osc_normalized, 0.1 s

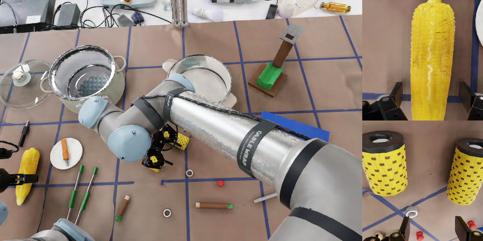R 386 37 76, -11 -55 -83, 87 -45 18, 60. L 329 545 25, 21 1 -98, 4 -100 0, 72. Camera 174 -15 800, 41 3 -91, -2 -100 -5

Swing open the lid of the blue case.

[-0.014, -0.171, 0.006, -0.028, -0.068, 0.013, -0.01, 0.023, -0.001, -0.002, -0.001, 0.000, -0.015, -0.65]
